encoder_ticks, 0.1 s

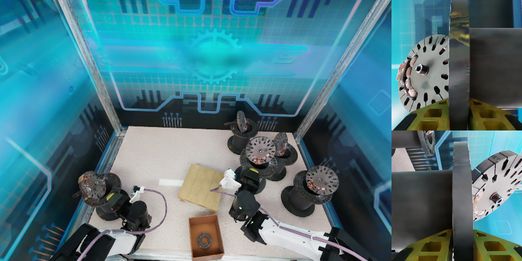R joints 49 82 34 51 75 -91, 326 -173 251, 90 -43 0, -1 -2 100, 13. L joints -21 78 3 70 -84 87, 226 396 160, 46 89 -1, -4 1 -100, 13. Camera -59 43 895, 68 3 -73, 5 -100 1
2610,2986,2438,2628,2903,1012,13,1814,2936,2085,2840,1098,3040,13

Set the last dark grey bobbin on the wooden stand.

2579,3097,2375,2778,2900,1002,0,1813,2830,2119,2730,1084,3051,0
